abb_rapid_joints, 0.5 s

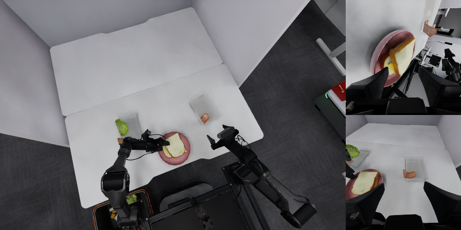R joints 15 46 -21 -9 19 9, 240 -256 189, 75 16 -64, 21 -98 -1, 99. L joints -13 122 -65 -67 66 33, 283 37 80, -27 -79 -56, 8 -59 80, 75. Camera 142 34 1103, 28 -11 -95, -35 -94 0
T_ROB_R: MoveAbsJ [15.2,45.6,-20.7,-8.8,19.4,8.8], vmax, fine, tool0;
T_ROB_R: g_MoveTo 99.2;
T_ROB_L: MoveAbsJ [-13.1,122.1,-64.7,-66.6,65.5,33.5], vmax, fine, tool0;
T_ROB_L: g_MoveTo 75.4;

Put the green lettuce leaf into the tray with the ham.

T_ROB_R: g_MoveTo 99.8;
T_ROB_L: MoveAbsJ [-13.8,107.9,-67.8,-45.7,57.4,19.0], vmax, fine, tool0;
T_ROB_L: g_MoveTo 60.9;
